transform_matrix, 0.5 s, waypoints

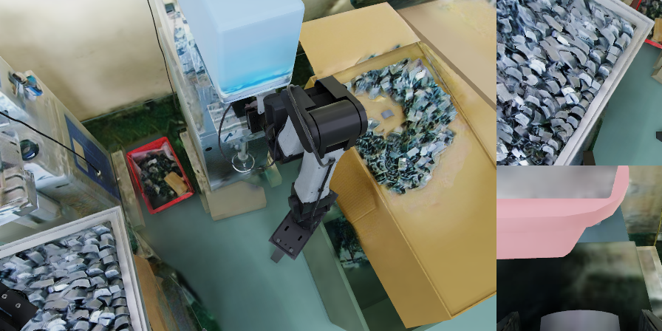R 295 -418 22, 74 -47 -47, -53 -85 1, 58. L 270 272 296, 44 0 -90, 1 -100 0, 98. Camera 0 22 808, 23 -32 -92, -79 -61 1
right matrix: 0.403 -0.534 0.743 0.295 -0.247 -0.845 -0.474 -0.418 0.881 0.008 -0.472 0.022; gripper: 0.058
left matrix: 0.898 0.006 0.440 0.270 0.006 -1.000 0.001 0.272 0.440 0.002 -0.898 0.296; gripper: 0.098

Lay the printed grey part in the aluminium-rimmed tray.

right matrix: 0.404 -0.533 0.743 0.296 -0.248 -0.846 -0.472 -0.418 0.880 0.007 -0.474 0.020; gripper: 0.051
left matrix: 0.898 0.006 0.440 0.271 0.006 -1.000 0.001 0.272 0.440 0.002 -0.898 0.296
